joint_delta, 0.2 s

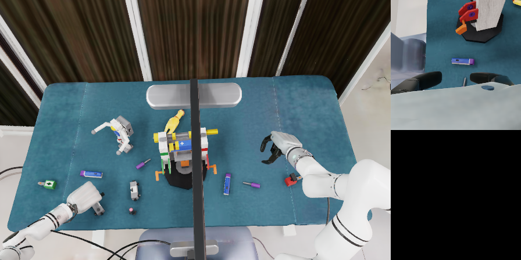R joints 82 -28 -21 -123 -29 28 10, 393 -251 257, -7 64 -76, 98 -8 -16, 39, tips -11 95 124, -26 125 149, -24 69 86, -40 74 74, -55 78 62. L joints -9 -73 -29 -62 -27 -52 176, 338 383 57, 21 15 -97, 58 -81 0, 55, tips -11 86 131, 2 134 152, 10 72 83, 28 75 80, 45 79 71. Camera -43 0 1238, 49 -2 -87, -6 -100 -1

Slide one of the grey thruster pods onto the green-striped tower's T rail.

R500500500500500500500506t500500500i500499500 L495482504528503489499508t500500500i500499500
